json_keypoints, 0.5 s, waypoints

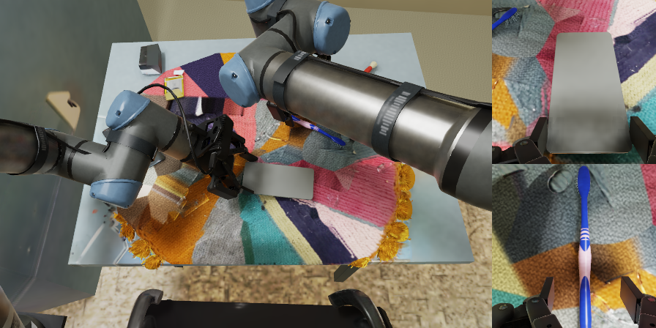R 558 -36 34, -16 -27 -95, -87 50 1, 63. L 393 57 28, -4 -71 -71, -100 3 2, 75. Camera 61 3 765, 44 8 -90, 9 -99 -5
{"right": {"points": [577.1, -4.1, 148.5, 593.6, -56.7, 34.1, 521.9, -15.5, 34.7]}, "left": {"points": [397.1, 141.7, 112.5, 345.3, 58.6, 28.4, 440.5, 55.4, 26.8]}}

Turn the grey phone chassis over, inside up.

{"right": {"points": [476.7, -42.0, 272.2, 538.8, -89.3, 166.4, 445.6, -40.1, 144.5]}, "left": {"points": [404.5, 128.5, 180.9, 358.0, 27.1, 119.8, 419.2, 62.4, 73.2]}}
